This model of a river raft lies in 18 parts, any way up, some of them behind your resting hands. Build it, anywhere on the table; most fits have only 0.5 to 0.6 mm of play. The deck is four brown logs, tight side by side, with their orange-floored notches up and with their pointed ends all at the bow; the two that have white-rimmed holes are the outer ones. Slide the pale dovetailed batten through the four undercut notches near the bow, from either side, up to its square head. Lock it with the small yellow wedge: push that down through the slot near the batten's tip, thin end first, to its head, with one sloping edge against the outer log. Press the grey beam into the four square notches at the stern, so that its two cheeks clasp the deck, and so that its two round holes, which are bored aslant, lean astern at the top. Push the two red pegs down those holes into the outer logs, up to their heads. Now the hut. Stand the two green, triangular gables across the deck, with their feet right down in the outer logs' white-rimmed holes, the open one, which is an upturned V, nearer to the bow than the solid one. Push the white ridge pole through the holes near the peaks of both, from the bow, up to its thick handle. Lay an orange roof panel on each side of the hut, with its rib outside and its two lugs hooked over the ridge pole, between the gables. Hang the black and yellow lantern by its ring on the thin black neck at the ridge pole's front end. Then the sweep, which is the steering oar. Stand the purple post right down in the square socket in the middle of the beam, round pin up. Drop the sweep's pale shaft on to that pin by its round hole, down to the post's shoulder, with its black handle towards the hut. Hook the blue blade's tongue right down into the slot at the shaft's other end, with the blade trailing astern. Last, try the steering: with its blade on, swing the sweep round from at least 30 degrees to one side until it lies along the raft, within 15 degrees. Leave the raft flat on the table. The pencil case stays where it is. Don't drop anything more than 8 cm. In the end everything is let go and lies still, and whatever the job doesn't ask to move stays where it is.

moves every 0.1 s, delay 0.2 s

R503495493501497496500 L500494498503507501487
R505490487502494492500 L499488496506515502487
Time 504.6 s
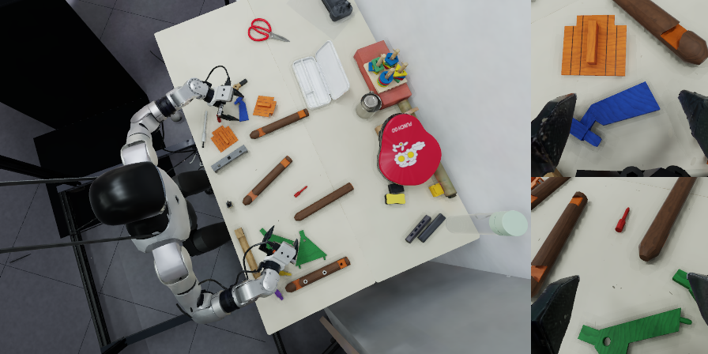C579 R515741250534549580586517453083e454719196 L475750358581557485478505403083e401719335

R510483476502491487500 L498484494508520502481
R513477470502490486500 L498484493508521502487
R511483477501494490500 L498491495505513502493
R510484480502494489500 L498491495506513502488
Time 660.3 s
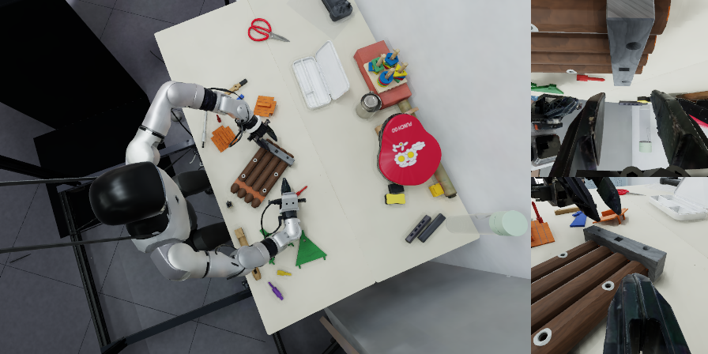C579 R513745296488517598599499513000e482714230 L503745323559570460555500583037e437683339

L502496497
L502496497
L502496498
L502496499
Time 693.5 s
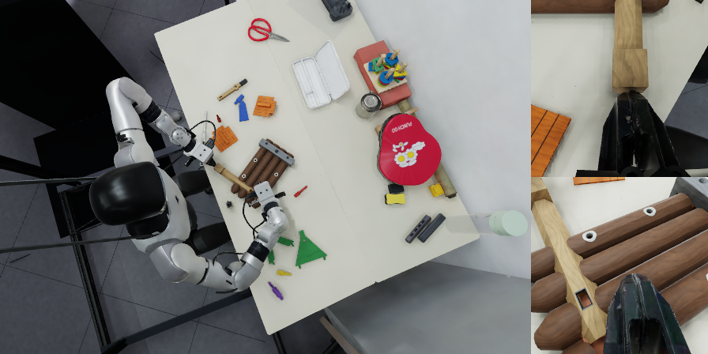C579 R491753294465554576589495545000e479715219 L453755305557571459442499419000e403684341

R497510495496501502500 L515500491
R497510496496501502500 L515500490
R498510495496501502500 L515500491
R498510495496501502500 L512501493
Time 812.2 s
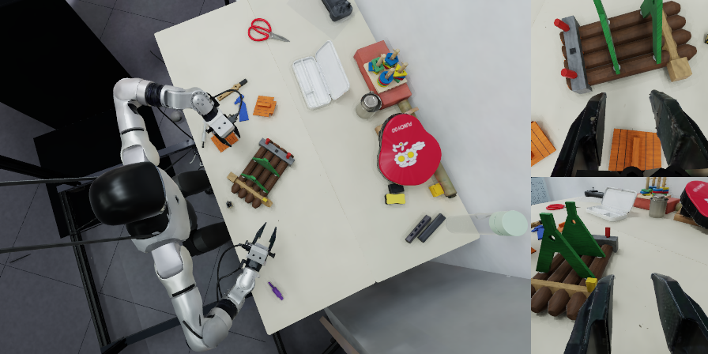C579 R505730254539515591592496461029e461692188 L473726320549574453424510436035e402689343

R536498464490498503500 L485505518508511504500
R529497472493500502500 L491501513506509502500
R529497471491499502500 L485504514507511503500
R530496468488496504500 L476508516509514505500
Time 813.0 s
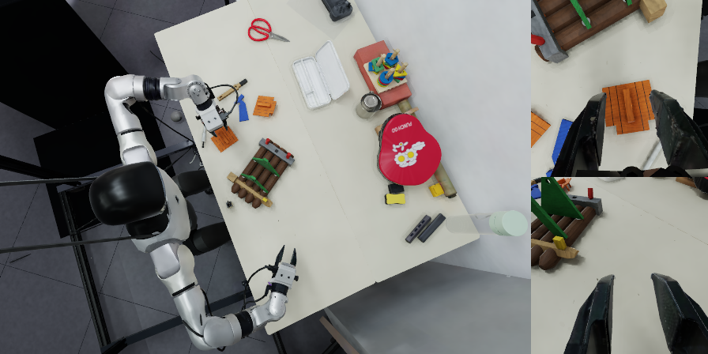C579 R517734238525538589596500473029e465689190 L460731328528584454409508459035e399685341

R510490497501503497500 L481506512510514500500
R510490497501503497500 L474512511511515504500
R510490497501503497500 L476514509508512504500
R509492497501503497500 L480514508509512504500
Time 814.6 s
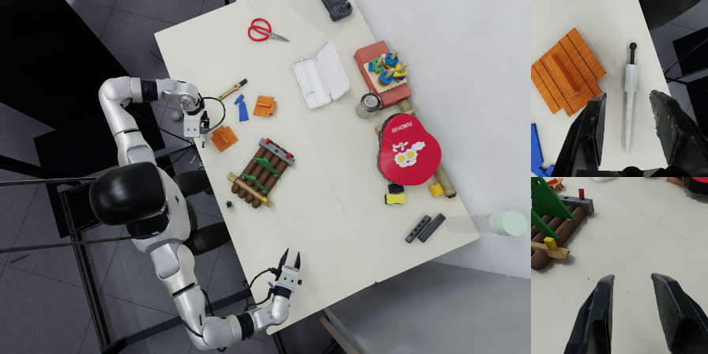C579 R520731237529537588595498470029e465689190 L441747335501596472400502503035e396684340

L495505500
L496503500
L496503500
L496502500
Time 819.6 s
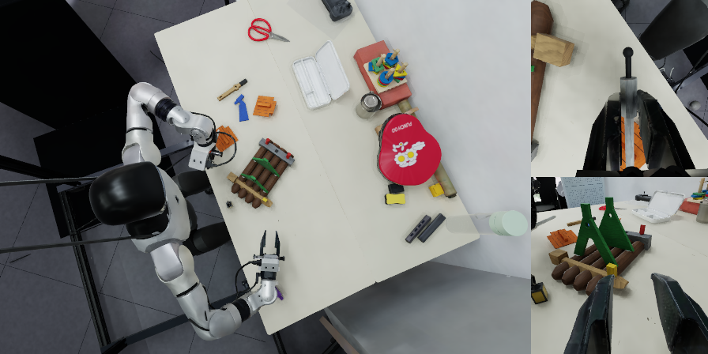C579 R500733254503505600600500497029e464703192 L451741304494596472405503530012e413698344

R482504510506492500500 L506500478503503502490e536500494
R483504509507491500500 L509499474502504501490e543496490
R481504512509490500500 L512498463501507500490
R486503508506493499500 L504502474501504503490
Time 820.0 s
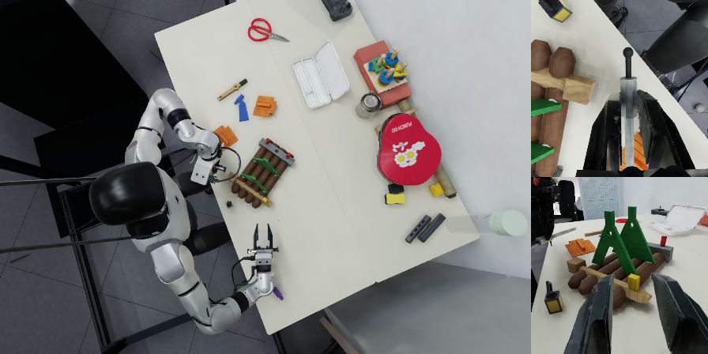C579 R494734259494496600600500506029e464708194 L455739294493596474407503536012e427702342

R492501504503496500500 L509500476502503501490
R496500501 L514498474502503500490e535489479
R497500501 L518496465501506498490e541486472
R497500502 L510499477501503501490
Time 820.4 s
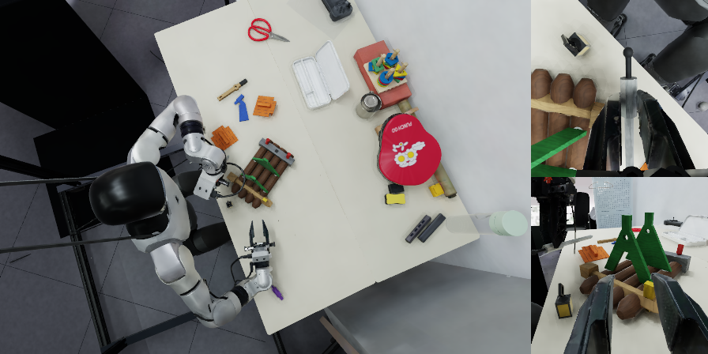C579 R491735260488491599599498512029e464712196 L457739283489596474410502544012e441701336

R497500502 L511500478501504501490
R498500502 L514498478501505500490
R498499501 L516496475501507498490e521484477
L514497480501506498490e515482482
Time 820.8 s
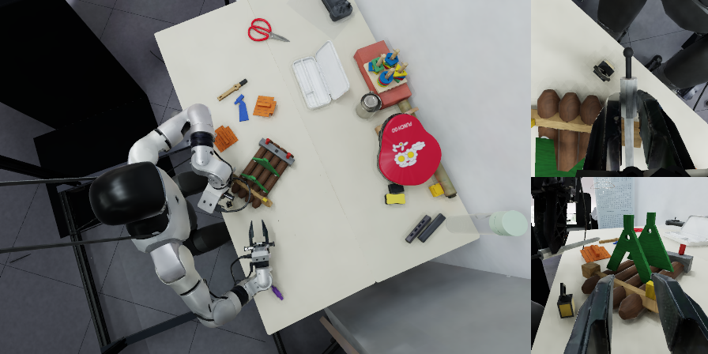C579 R491735260488491599599498512029e464712196 L461738274486596476413500549012e451698328

L511498484500505499490
L507499488500503500490
L510498494500503499490
L512497496500504498490
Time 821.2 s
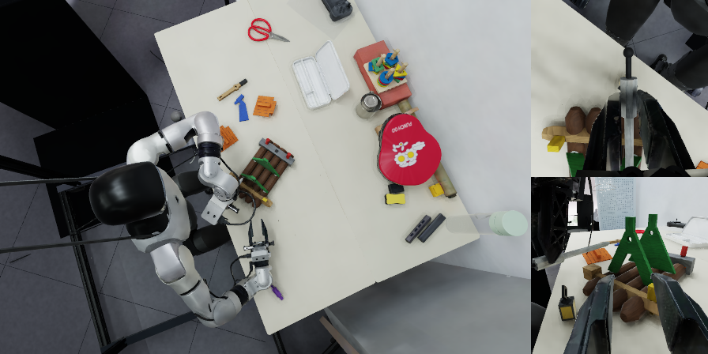C579 R490735261487490599599498513029e464712196 L464738268484596477416499554012e456694322

L512497497500505498490e503485497
L512496497500505497490e503483496
L510497498500504498490
L510498498500504499490
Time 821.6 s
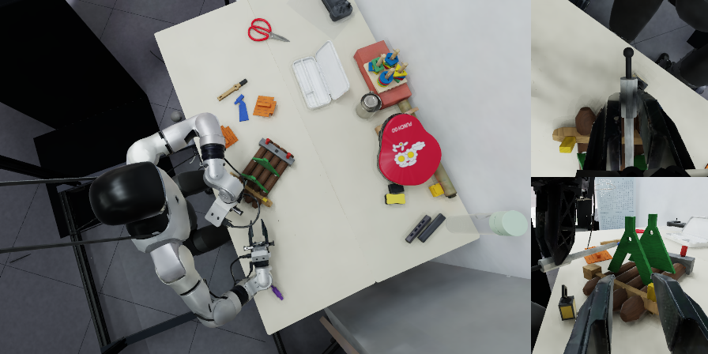C579 R491735261487491599599498513029e464712196 L467737268484596478418499557012e457692321

L510497498500503498490
L507497498501503498490
L505497499e501492498
L504497499e501492498
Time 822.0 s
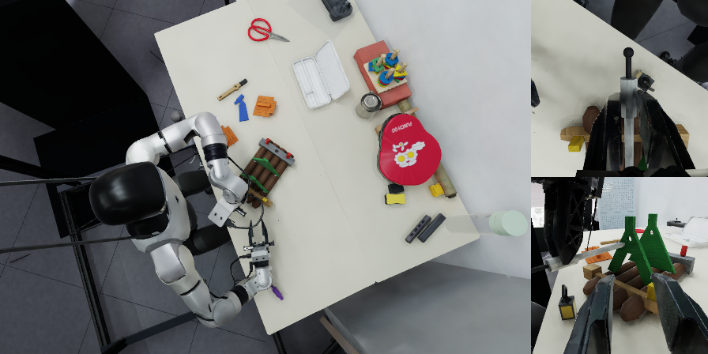C579 R490735261487491599599499513029e464712196 L469737267482596478420499559012e457690320

L503498499
L503498499
L503498499
L503498499
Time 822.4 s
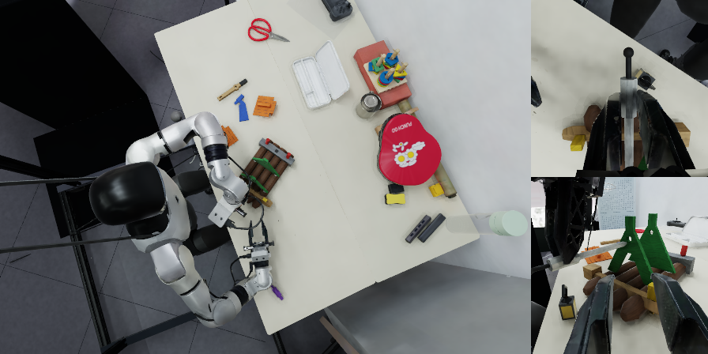C579 R490735260487491599599499513029e464712196 L469737267483596479420499560012e458689320

L502499499
hold
hold
hold
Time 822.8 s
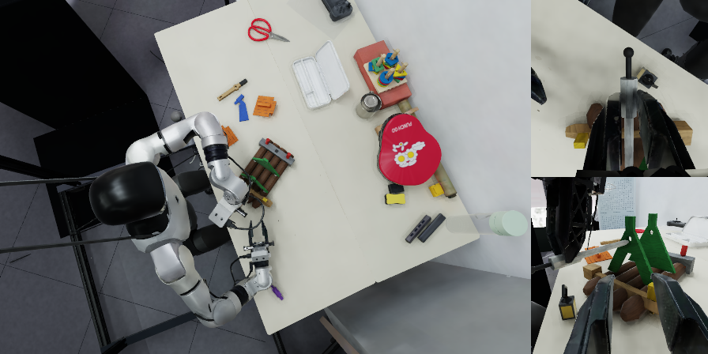C579 R490735260487491599599499513029e464712196 L470737267484596479420500560012e458688320

hold
L499497501499500501490
L499495502498500502490
L500495502
L500496500
L500498500
hold
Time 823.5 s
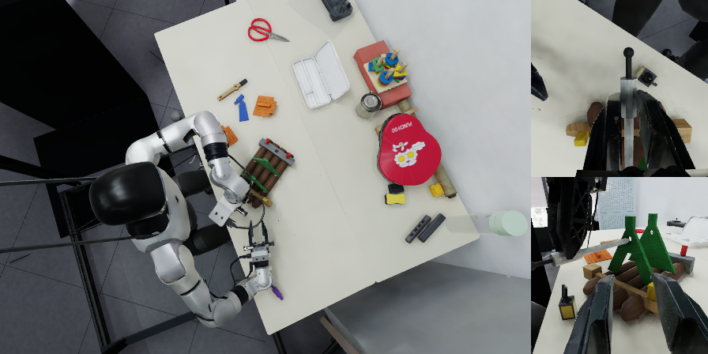C579 R490735260487491599599499513029e464712196 L470736268483596478421500561012e457688320

hold
hold
hold
hold
hold
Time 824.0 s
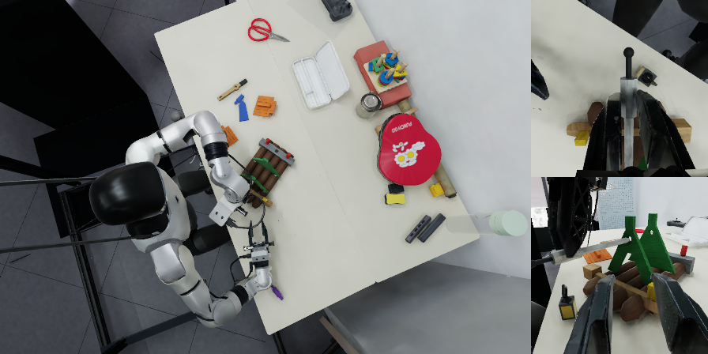C579 R490735260487491599599499513029e464712196 L470735268483596478421500561012e457688320

hold
L499500500498500501490
L499500500497500502490
L499500500496500503490
L499500499496500503490
L500500499497500502490e499496502
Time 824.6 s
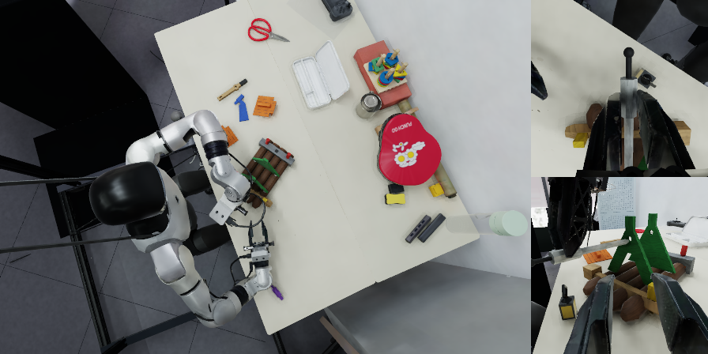C579 R490735260487491599599499513029e464712196 L470735268481595475420500560012e457689321

Le500494501
hold
L499502501
hold
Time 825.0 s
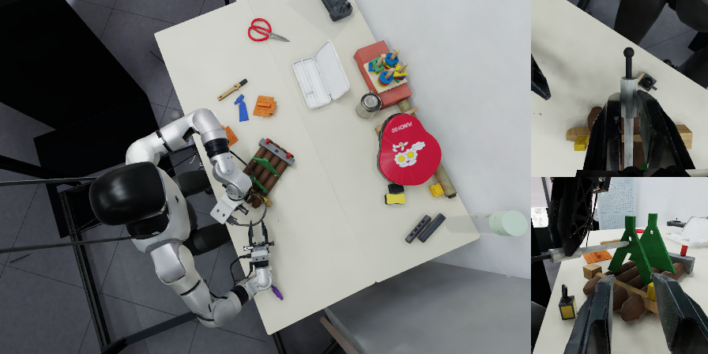C579 R490735260487491599599499513029e464712196 L470735267479594472420500560012e456688322

hold
hold
hold
hold
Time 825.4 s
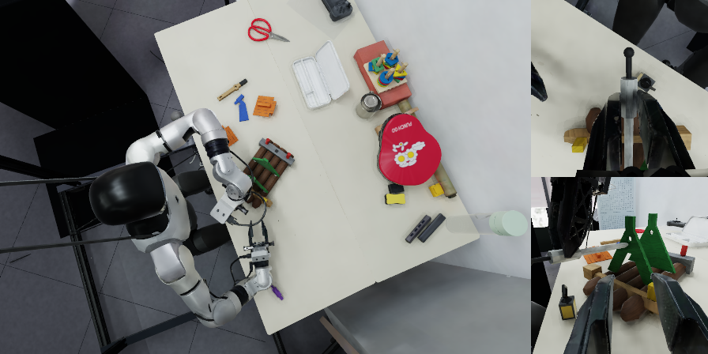C579 R490735260487491599599499513029e464712196 L469735268479594472420500560012e456688322

hold
L501500501
L502500502
L503500504
L503500504
L503501505
L503501504499500500490
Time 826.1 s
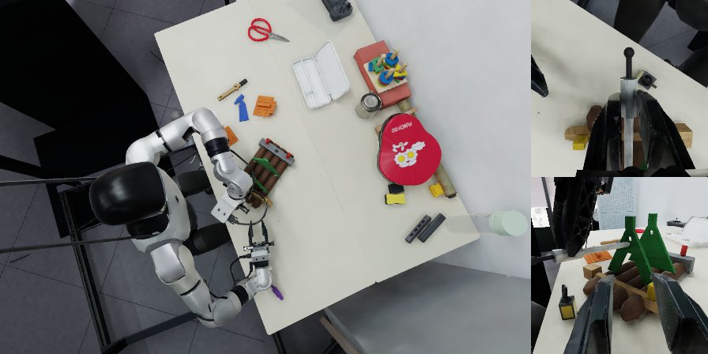C579 R490735260487491599599499513029e464712196 L470735268479594472420500560012e456688323

L504501505e498494503
L504501505e498493502
L503501503
L502502502
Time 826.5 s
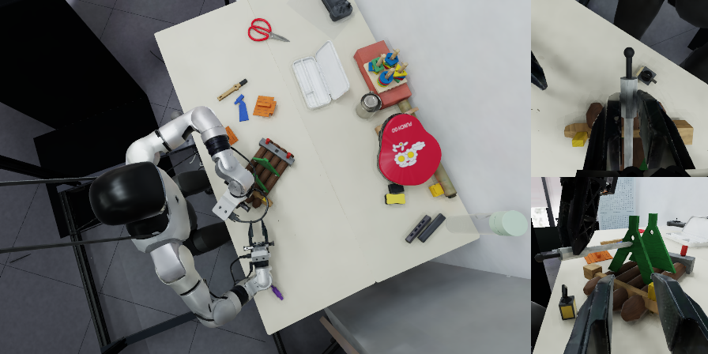C579 R490735260487491599599499513029e464712196 L471735270479593471421501561012e455687323

L502501502
L501501502
L502501502
L502501502
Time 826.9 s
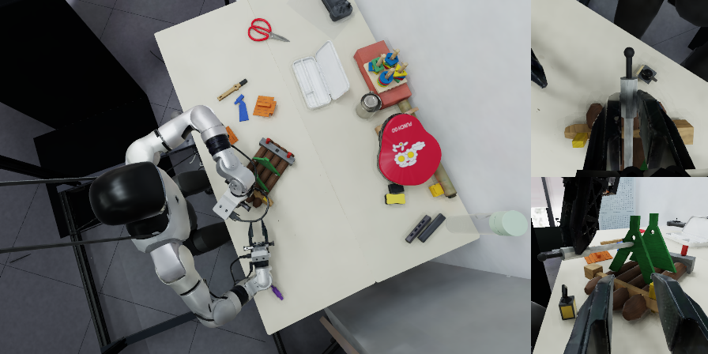C579 R490735260487491599599499513029e464712196 L472735270479593471420501561012e455686323

L501501502
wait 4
L500500500
hold
L499500498
L499500496499498500490
L498500495
L497500494499498500490
L497499495
L499499497
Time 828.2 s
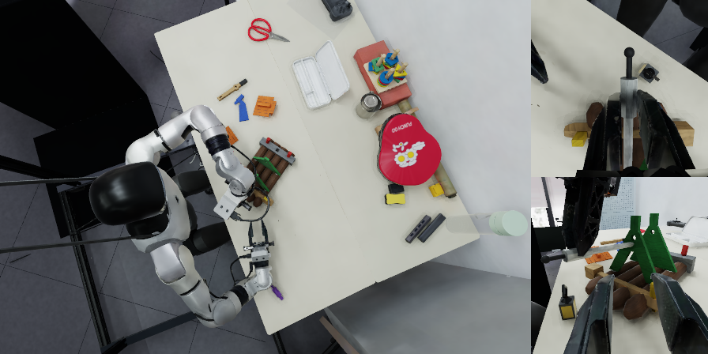C579 R490735260487491599599499513029e464712196 L472736270480594471418501558012e455686323

L499498498
L499498497
L498498497
L499498497
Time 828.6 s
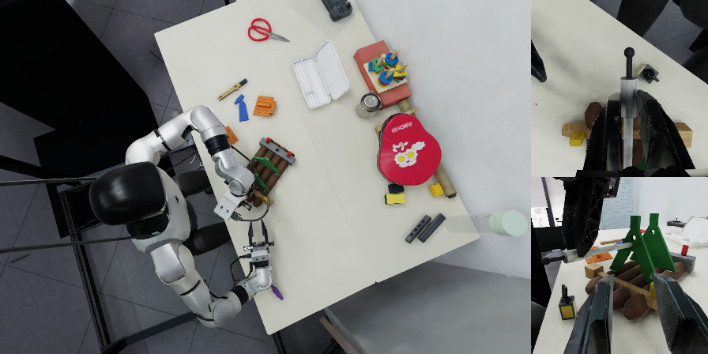C579 R490735260487491599599499513029e464712196 L472736270480594471418501557012e455686323

L498498497
L499498497
L499498497
L499499497
L499499498
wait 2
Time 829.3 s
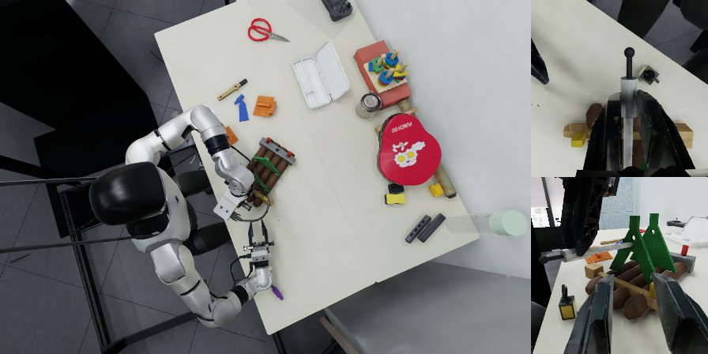C579 R490735260487491599599499513029e464712196 L472735269480593470419501558012e455686324

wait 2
L501500501
L502500503
L503500504
L504501505
L505501506
L505501507
L504501506
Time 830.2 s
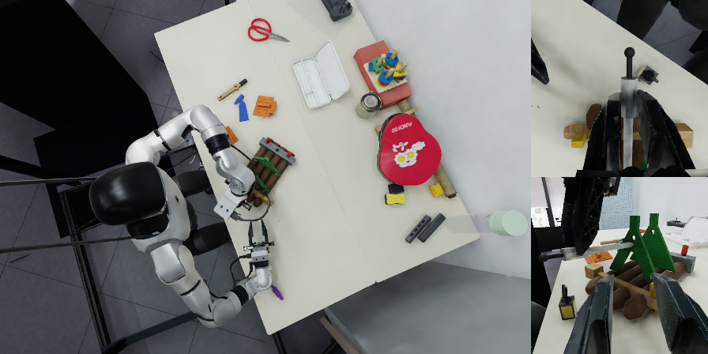C579 R490735260487491599599499513029e464712196 L472735270479593469419501558012e455687324

L504502505
L504502504
L504502504
L504502505
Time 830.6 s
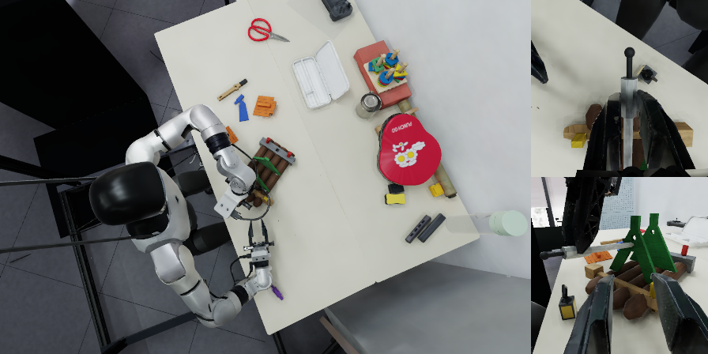C579 R490735260487491599599499513029e464712196 L472735270478593469419501559012e455687324

L504502504
L504501504
L503501503
L501501502
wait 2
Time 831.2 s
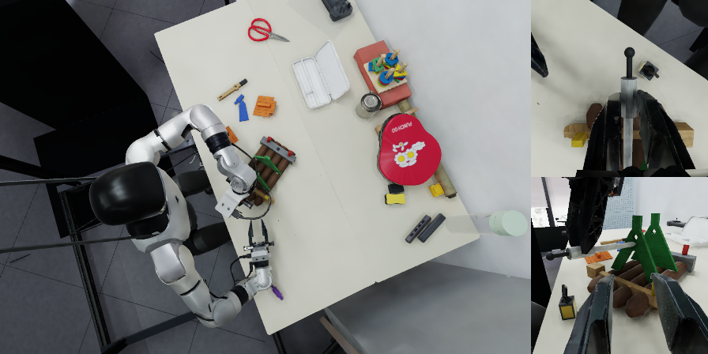C579 R490735260487491599599499513029e464712196 L473736271479593470419501558012e455687324

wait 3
L500500499
L499500498
L498500497
L497499496499499501490
L496499494
L497499496
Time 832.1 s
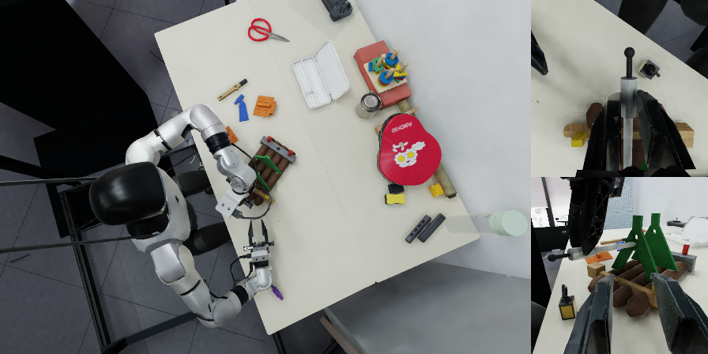C579 R490735260487491599599499513029e464712196 L473736271480593470418501557012e455687324

L499499497
L499498498
L498498497e500495499
L498498497
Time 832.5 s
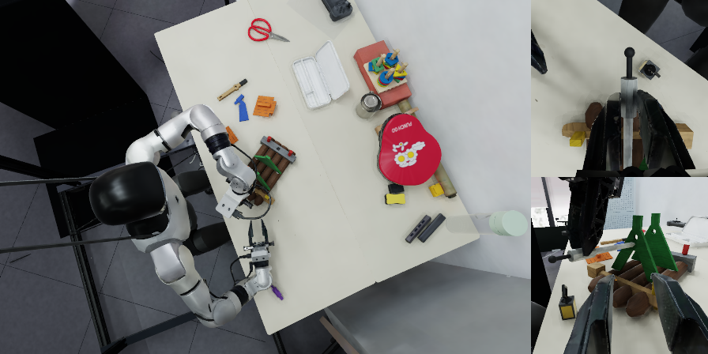C579 R490735260487491599599499513029e464712196 L473736271480593470418501557012e455686324

L498499497
L498499497
L498499497
L499499498
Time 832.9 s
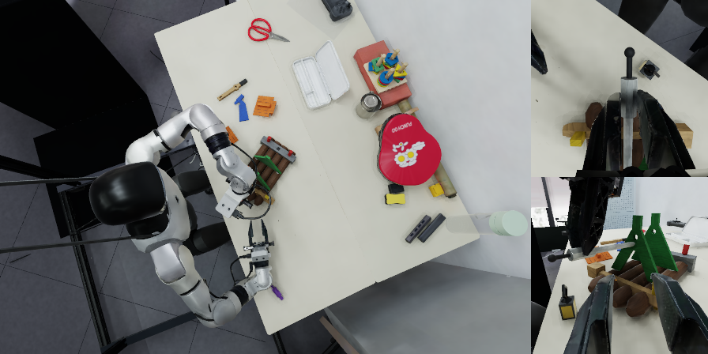C579 R490735260487491599599499513029e464712196 L473736271480593470418501557012e455686324

hold
hold
hold
hold
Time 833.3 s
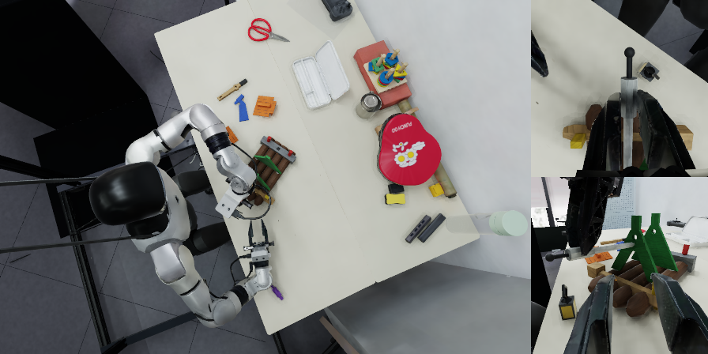C579 R490735260487491599599499513029e464712196 L473736271479593469418501557012e455686324

L501500501
L502500503
L503500504
L503500505
L504501506
L504501507
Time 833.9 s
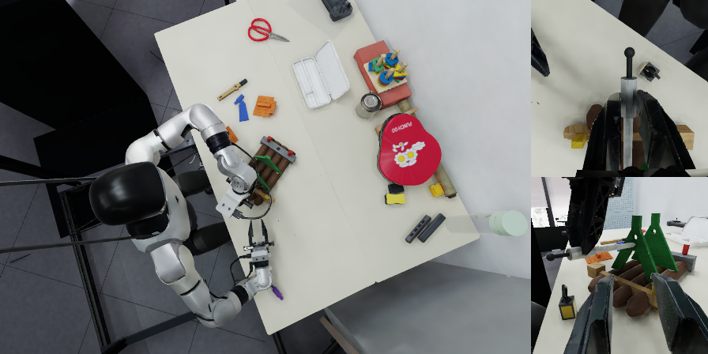C579 R490735260487491599599499513029e464712196 L473735271479593468418501557012e455686324

L504501506
L504502505
L503502505
L503502505
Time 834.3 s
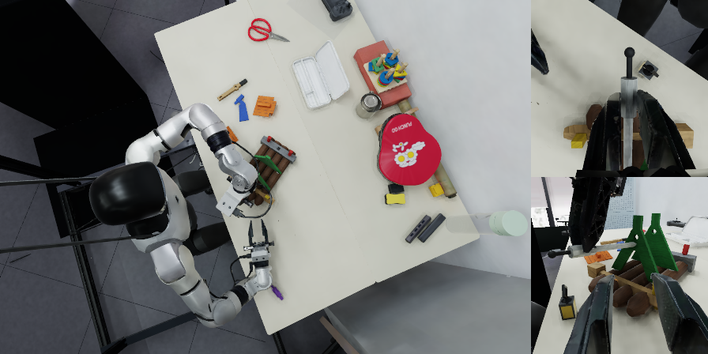C579 R490735260487491599599499513029e464712196 L473735271478592468419501558012e454686325

L503502505
L503502504
L503502504
L502501502
hold
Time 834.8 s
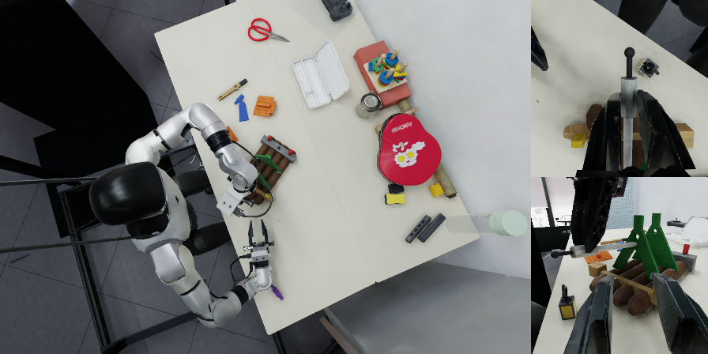C579 R490735260487491599599499513029e464712196 L474735272479592468418501558012e454686325

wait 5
L498500498
L497500497
L496499496
L495499495
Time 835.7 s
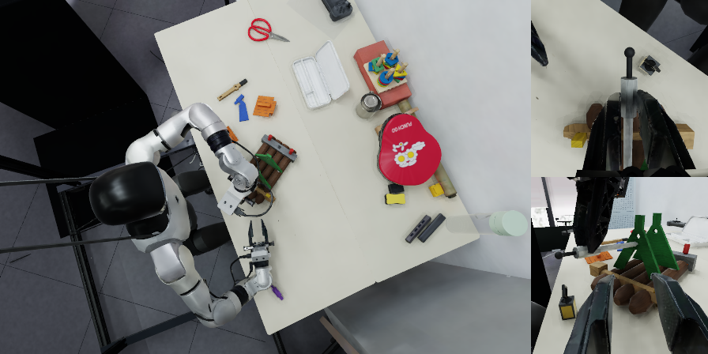C579 R490735260487491599599499513029e464712196 L474736272480593469418501557012e454686325

L496498496
L498498497
L498498498
L498498497
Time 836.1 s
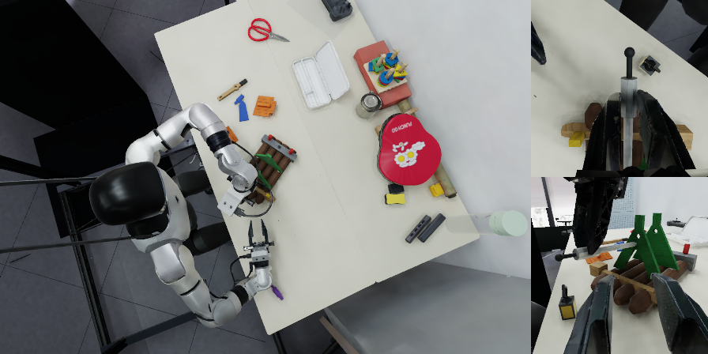C579 R490735260487491599599499513029e464712196 L474736272480593469417501555012e454686325

L497498497
L497498497
L497498497
L498498498
L499498498
L499499498
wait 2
